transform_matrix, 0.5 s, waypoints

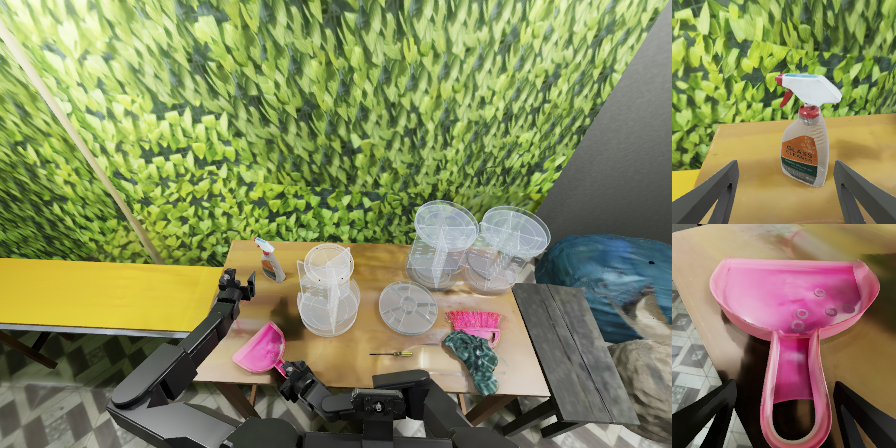R 301 257 18, 53 68 -51, 80 -60 2, 69. L 568 420 211, 98 -9 -18, -10 -100 0, 68. Camera -68 61 1170, 68 3 -73, 4 -100 -1
right matrix: 0.294 0.797 0.528 0.301 0.413 -0.604 0.681 0.257 0.862 0.018 -0.507 0.018; gripper: 0.069
left matrix: 0.181 -0.096 0.979 0.568 -0.020 -0.995 -0.094 0.420 0.983 -0.003 -0.182 0.211; gripper: 0.068

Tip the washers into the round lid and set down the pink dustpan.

right matrix: 0.300 0.789 0.536 0.305 0.400 -0.615 0.680 0.256 0.866 0.010 -0.500 0.021; gripper: 0.070
left matrix: 0.179 -0.097 0.979 0.568 -0.020 -0.995 -0.095 0.420 0.984 -0.003 -0.181 0.211; gripper: 0.069
